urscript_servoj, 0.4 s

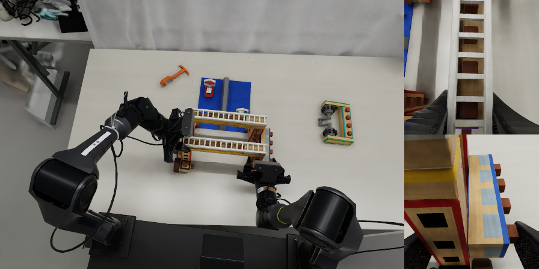R joints 65 108 -18 66 -58 -5, 266 -143 75, 87 2 -49, 2 -100 -1, 74. L joints -17 94 -57 -38 56 94, 268 102 153, 0 -53 -85, -100 -1 1, 31. Camera -38 35 950, 39 3 -92, 11 -99 2
servoj([1.1348, 1.8794, -0.3160, 1.1529, -1.0124, -0.0787]) # right
rq_move(65) # right
servoj([-0.2912, 1.6372, -0.9992, -0.6693, 0.9782, 1.6446]) # left
rq_move(175) # left

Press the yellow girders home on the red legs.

servoj([1.1377, 1.8784, -0.3161, 1.1446, -1.0094, -0.0806]) # right
rq_move(168) # right
servoj([-0.2909, 1.6378, -0.9986, -0.6719, 0.9778, 1.6451]) # left
rq_move(116) # left
